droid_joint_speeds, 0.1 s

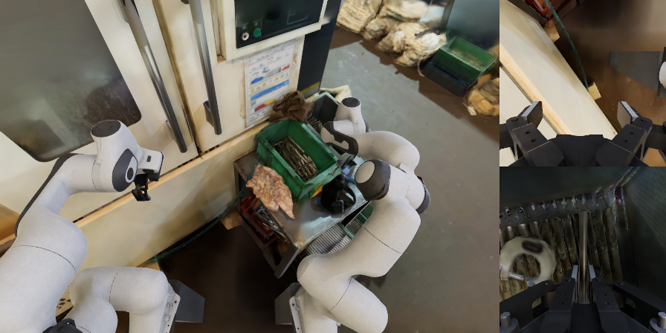R joints -38 52 33 -85 -39 128 28, 706 -479 65, 4 -9 -100, -91 -42 0, 10. L joints -1 -41 1 -154 0 113 45, 331 304 314, 2 -1 -100, -100 0 -2, 85. Camera -84 -48 1138, 53 0 -85, 2 -100 1

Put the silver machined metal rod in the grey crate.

[0.00, 0.00, 0.00, 0.00, 0.00, 0.00, 0.00, 1.00, 0.00, 0.00, 0.00, 0.00, 0.00, 0.00, 0.00, 0.00]
